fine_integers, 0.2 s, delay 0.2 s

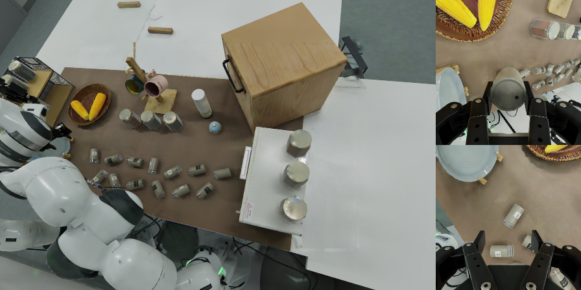R 397 282 248, 3 31 -95, 82 -55 -15, 68. L 557 498 284, -5 -57 -82, 17 -81 56, 40. Camera 246 -572 936, 31 23 -92, 20 -96 -17
39738,28169,24755,-25445,-13193,-2498,6762,55698,49764,28444,25249,1944,-1255,4025

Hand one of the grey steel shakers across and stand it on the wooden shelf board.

37655,29678,17493,-27924,-9634,-2305,6837,59649,62875,27779,29070,8085,831,67
